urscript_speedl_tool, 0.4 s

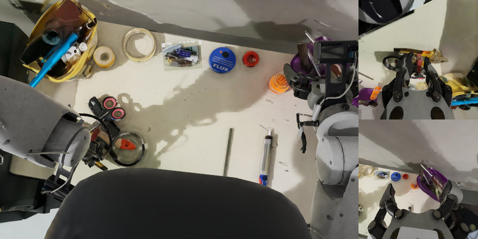R 273 827 243, -2 57 82, 100 1 2, 121. L -214 996 91, 0 100 0, -89 0 46, 24. Camera 1047, 0 99 16, 100 0 0

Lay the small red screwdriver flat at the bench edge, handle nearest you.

speedl(in_tool([0.000, 0.000, 0.000, 0.00, 0.00, 0.00]), a=5) # right
rq_move(0) # right
speedl(in_tool([-0.001, 0.000, 0.000, 0.00, 0.00, 0.00]), a=5) # left
rq_move(255) # left
